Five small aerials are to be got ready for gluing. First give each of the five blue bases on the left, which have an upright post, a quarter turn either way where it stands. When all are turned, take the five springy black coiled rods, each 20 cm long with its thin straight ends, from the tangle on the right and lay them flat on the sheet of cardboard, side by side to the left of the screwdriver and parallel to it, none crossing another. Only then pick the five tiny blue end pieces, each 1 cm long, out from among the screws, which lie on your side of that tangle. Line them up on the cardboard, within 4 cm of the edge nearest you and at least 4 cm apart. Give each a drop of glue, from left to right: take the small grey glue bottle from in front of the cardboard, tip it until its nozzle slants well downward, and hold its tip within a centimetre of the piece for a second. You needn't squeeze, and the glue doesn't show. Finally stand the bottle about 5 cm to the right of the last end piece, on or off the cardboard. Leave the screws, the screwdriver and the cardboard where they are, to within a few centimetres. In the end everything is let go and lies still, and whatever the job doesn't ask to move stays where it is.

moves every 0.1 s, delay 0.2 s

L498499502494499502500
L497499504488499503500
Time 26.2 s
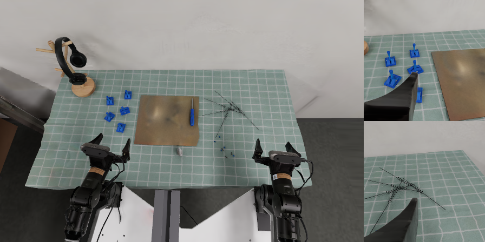C568 R580678301509536593599501490100 L436681304515536592598503482100

L496497508482498504500
L495497511480497504500
L494500514478497505500
L494502516478498505500
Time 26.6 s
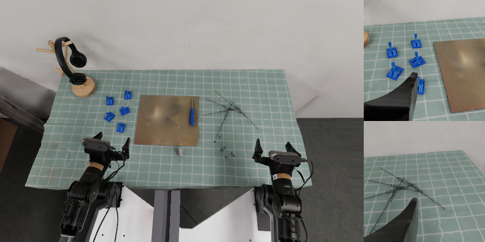C568 R580678301509536593599501490100 L435681305512552585598504483100

L493506519478497504460
L493508521478497504460
L493512523477498503460
L492515523477498503460
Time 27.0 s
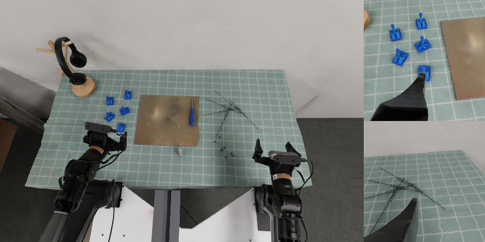C568 R580678301509536593599501490100 L433682311507572569598506483066

L491520524477498502474
L492524524477498501491
L492528523478498501500
L492531521478498500500
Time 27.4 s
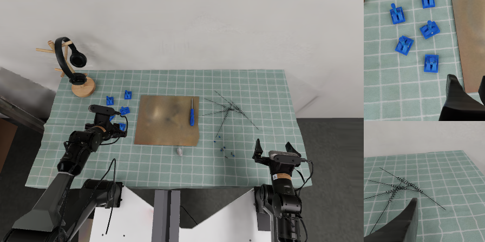C568 R580678301509536593599501490100 L431688319502588547598507483027

L491533519479498500500
L491533516480499500500
L495523510486499499500
L495521507489499499500
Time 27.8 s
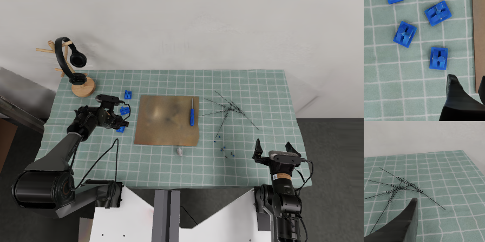C568 R580678301509536593599501490100 L428700326499597523598505483027

L496520505490499499500
L496520505490498499500
L497516504491498499500
L497513503493499499500
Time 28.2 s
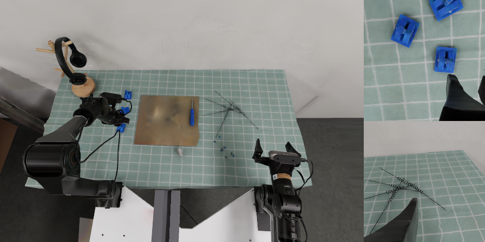C568 R580678301509536593599501490100 L427706329499599512598503483027

L497511501494499499500
L498511501495499499500
L498510501495499499500
L498509501495499499500
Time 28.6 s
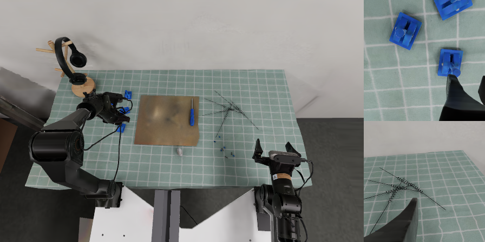C568 R580678301509536593599501490100 L426710330499600505599502483027

L498509500495499499500
L499507500496499499500
L500505500497499499500
L500502499
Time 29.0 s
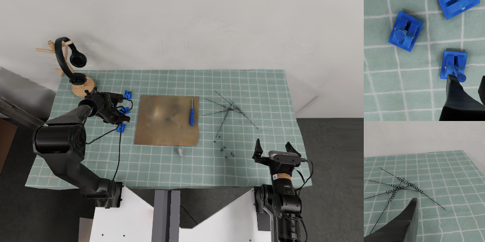C568 R580678301509536593599501490100 L425713331499600501599502483027

hold
hold
hold
hold
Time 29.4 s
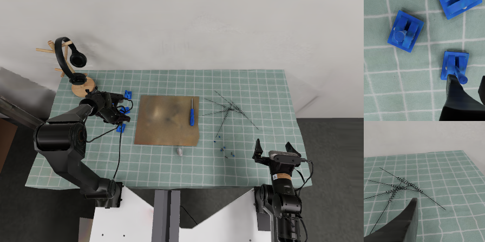C568 R580678301509536593599501490100 L425714331499600500599501483027

L500508499
L500516499
L500520499
L501522498
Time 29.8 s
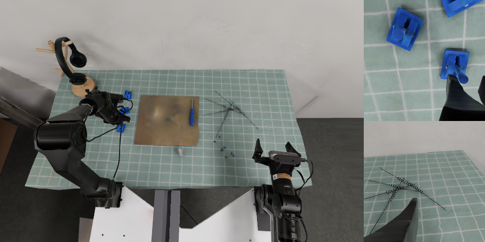C568 R580678301509536593599501490100 L425715330499600499599500484027

L501517498
L501511498
L500505498
L500503498
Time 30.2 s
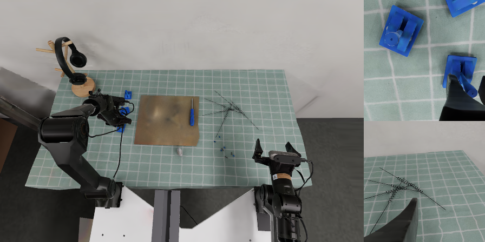C568 R580678301509536593599501490100 L425721330499600499599500484027

L500503497500500500480
L500503497500499500480
L500502498500500500492
L500502498
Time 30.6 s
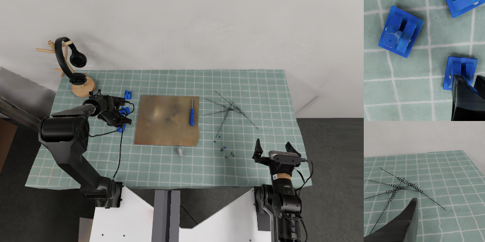C568 R580678301509536593599501490100 L425721330499600499599500484008

L500502498
L500501499
L500496499
L500491498
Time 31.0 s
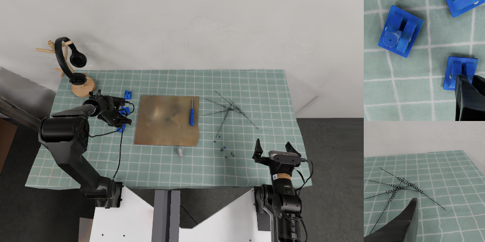C568 R580678301509536593599501490100 L425721330499600499599500484008

L500492498499522500500
L500493499500545501500
L500494500500562501500
L500495501500568501500
L500495500500569501500
L500495501500570501500
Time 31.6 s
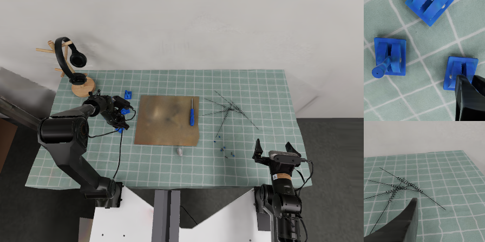C568 R580678301509536593599501490100 L425720330499600500574500432008

L500495501500570501500
L500495501500570501500
L500498501500547501500
L500500501500524501500
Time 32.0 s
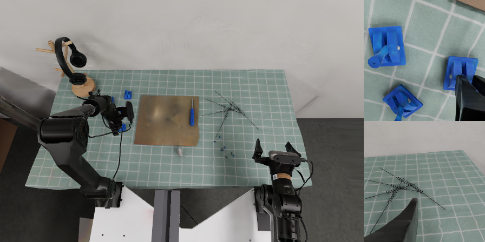C568 R580678301509536593599501490100 L424720330499600500503500400008

L500500502500507500518
L499499502500503500518
L499492501500502500510
L500484501
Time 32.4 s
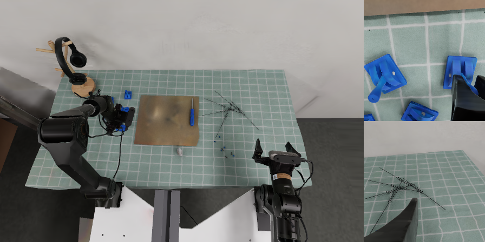C568 R580678301509536593599501490100 L424720330499600500483500401025

L500476502
L500469502
L500472514
L501478525
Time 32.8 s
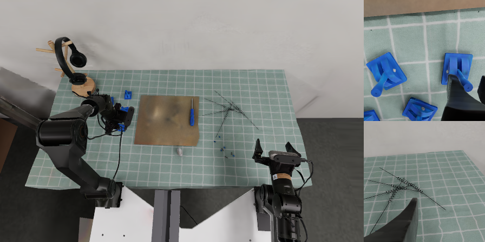C568 R580678301509536593599501490100 L424716330499600501482500402025

L501485533500499500500
L502491534
L502495523
L503497520
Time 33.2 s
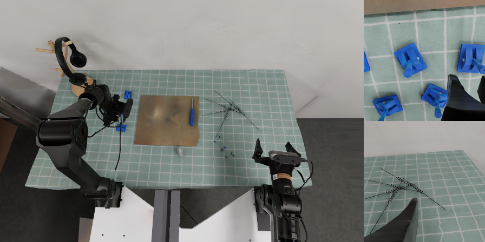C568 R580678301509536593599501490100 L424711340499600502483501401025

L504498519
L504498520
L504497517
L504498513
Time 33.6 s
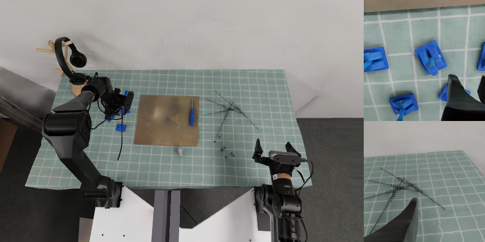C568 R580678301509536593599501490100 L424712346499600501484501401025

L504499511
L504499510
L504499509500499500500
L504499509
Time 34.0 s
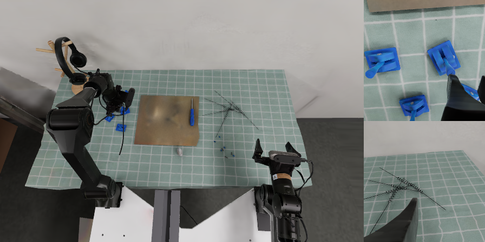C568 R580678301509536593599501490100 L424713350499600501484501401025

L504499510
L504497508
L504496505
L503495503
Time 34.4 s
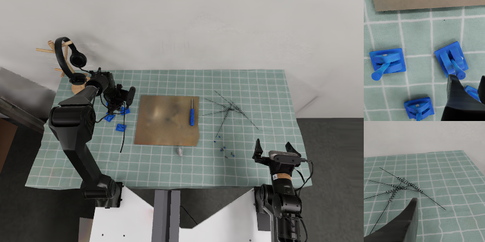C568 R580678301509536593599501490100 L424714352499600501485501401025

L503495502
L503495502
L503495502
L503496501
L502498501
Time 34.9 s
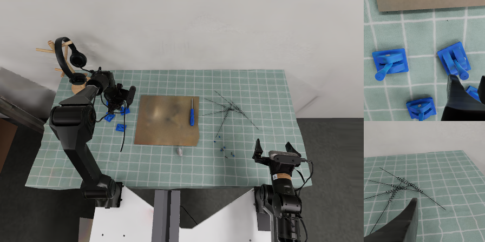C568 R580678301509536593599501490100 L425714353499600501485501401025

hold
hold
hold
hold
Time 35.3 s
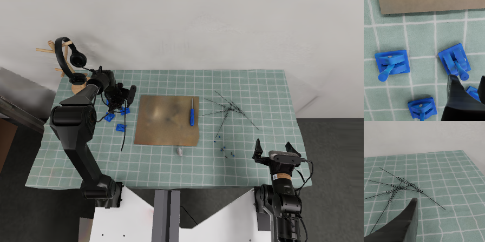C568 R580678301509536593599501490100 L425713353499600501485501401025

L500508500
L501516499
L501522500
L501525499
L501519499
L500512499
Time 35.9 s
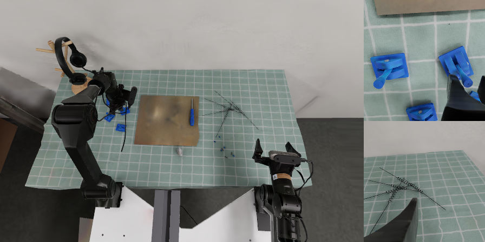C568 R580678301509536593599501490100 L425718353499600500485500401025

L500506499
L500504498
L500503498500500500481
L500504497499500500481
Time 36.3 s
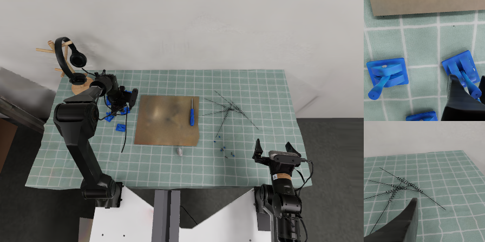C568 R580678301509536593599501490100 L426720353499600501485500401025

L500503498500500500492
L500502499
L500502499
L500502499
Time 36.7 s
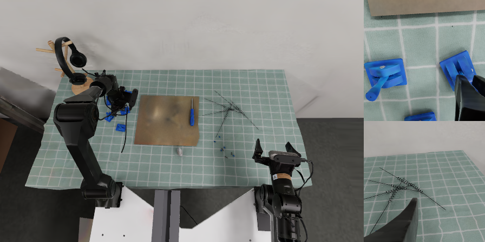C568 R580678301509536593599501490100 L426721353499600500485500401009

L500497499
L500492499
L500492499499478500500
L500493500499455499500
L499493500500438499500
L499493500500432499500
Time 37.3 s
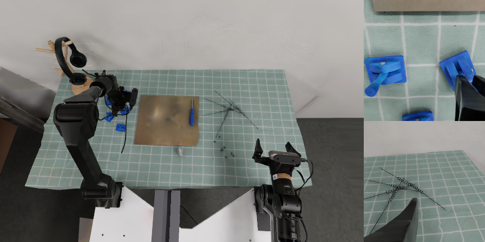C568 R580678301509536593599501490100 L426721352499600500504500400009

L499493500500431499500
L499493501500430499500
L500493501500430499500
L500493501500430499500
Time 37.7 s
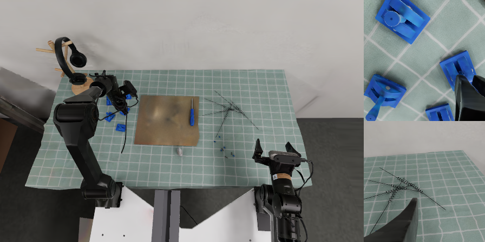C568 R580678301509536593599501490100 L426721352499600499573500432009

L500496501500453499500
L500499500500476500500
L500498501501493500518
L500497501500498500518
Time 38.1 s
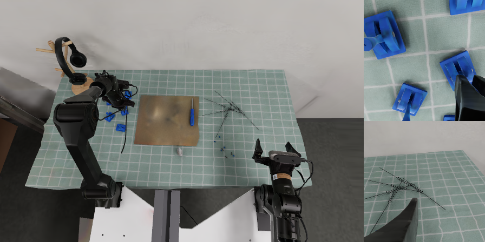C568 R580678301509536593599501490100 L426721352499600499599500485009

L500490501500499500510
L500482502
L500473503
L500466504
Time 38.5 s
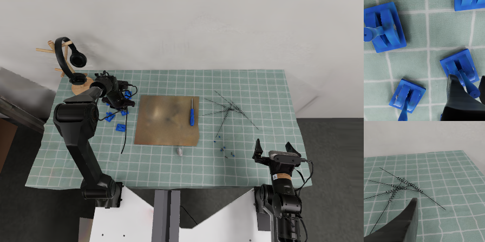C568 R580678301509536593599501490100 L427721351499600497599500486026

L500468517
L501473528
L501481536502501500500
L502488536
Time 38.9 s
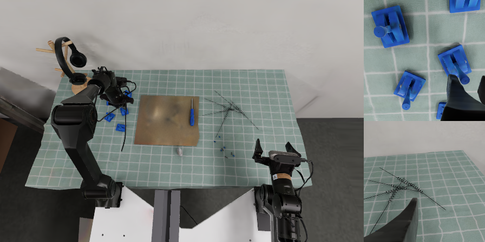C568 R580678301509536593599501490100 L427713355499600498599501486026

L501492525
L501494522
L501495521
L501495521
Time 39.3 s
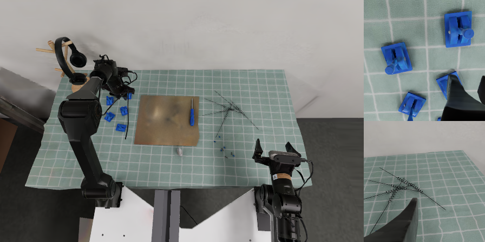C568 R580678301509536593599501490100 L427712364499600498599501486026

L501494518
L501494515
L501495513
L501495511
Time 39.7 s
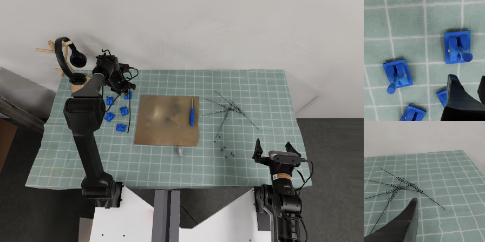C568 R580678301509536593599501490100 L428713370499600498599501485026

L501495511501501500500
L501495511
L500495511
L500494508
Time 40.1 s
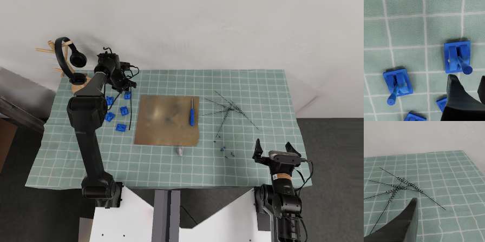C568 R580678301509536593599501490100 L428715372499600498599501485026

L500493505
L500492504
L500491504
L500491503
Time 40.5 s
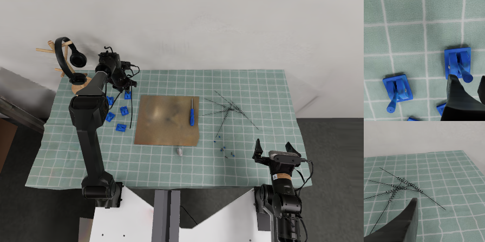C568 R580678301509536593599501490100 L428715374499600498599501485026

L500491503
L500493502
L500494502
L500496501
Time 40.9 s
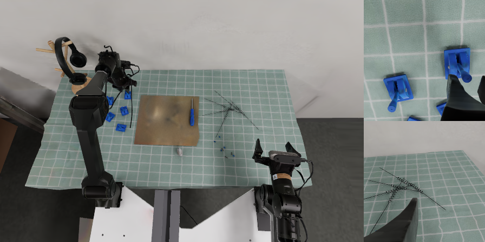C568 R580678301509536593599501490100 L428714374499600498599501485026

L500497501
L500498501
L500498501
L500498501
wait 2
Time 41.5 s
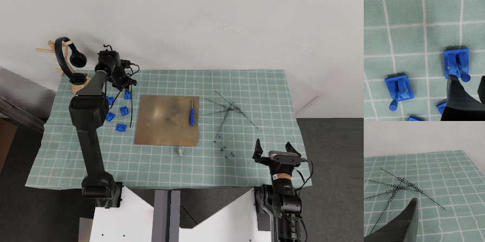C568 R580678301509536593599501490100 L428714374499600499599501485026

hold
L501508500
L501516500
L502522500
L502528498
L502525498
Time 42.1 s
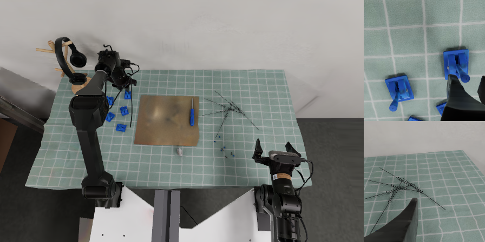C568 R580678301509536593599501490100 L428715375499600499599501485026

L501519498
L501512498
L500509498
L500509498499500499481
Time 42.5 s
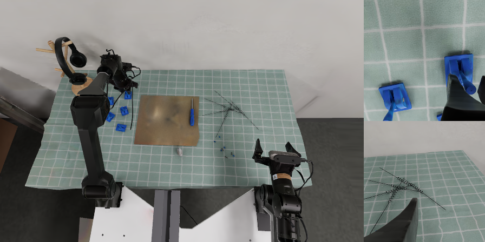C568 R580678301509536593599501490100 L428719375499600499599501484026

L501509498499500499481
L500507498500500500492
L500506498
L500506498
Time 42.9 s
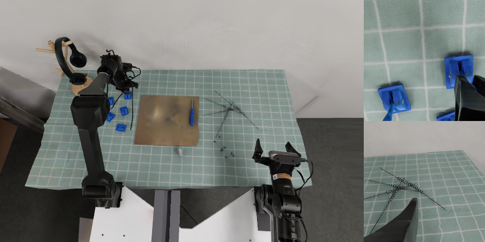C568 R580678301509536593599501490100 L429719375499600499599501484010

L500506498
L500501498
L500496498
L500497498499523500500
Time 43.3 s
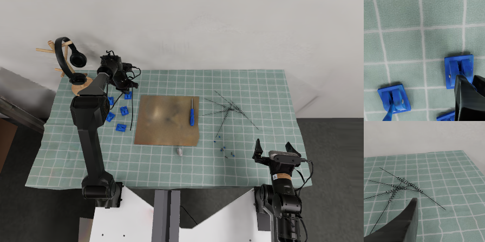C568 R580678301509536593599501490100 L429719375499600500599501484010

L500497498499545501500
L499497498499562502500
L499497499499568502500
L499497499499569502500
L498497499499570502500
